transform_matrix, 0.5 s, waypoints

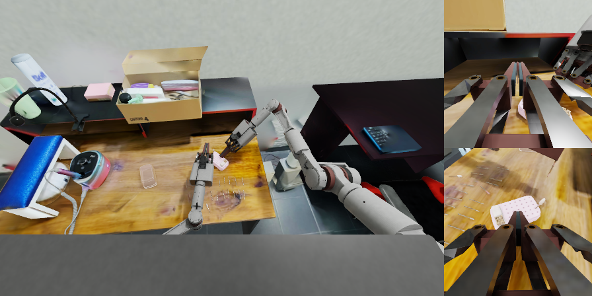R 584 -13 43, -31 63 -71, 90 44 1, 0. L 588 60 105, 99 -7 -12, -7 -100 0, 4. Base. Head 0 55. Camera 114 -3 765, 58 -1 -82, 0 -100 1
right matrix: -0.317 0.897 -0.309 0.584 0.633 0.443 0.635 -0.013 0.706 0.006 -0.708 0.043; gripper: 0.000
left matrix: 0.115 -0.066 0.991 0.588 -0.006 -0.998 -0.066 0.060 0.993 0.002 -0.116 0.105; gripper: 0.004
base: 0.000 0.000 0.000
head: 0.000 0.958

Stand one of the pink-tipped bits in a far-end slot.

right matrix: -0.321 0.895 -0.310 0.582 0.637 0.447 0.628 -0.014 0.700 0.004 -0.714 0.040
left matrix: 0.123 -0.070 0.990 0.584 -0.006 -0.998 -0.070 0.054 0.992 0.003 -0.123 0.089; gripper: 0.003
base: 0.000 0.000 0.001
head: 0.000 0.956
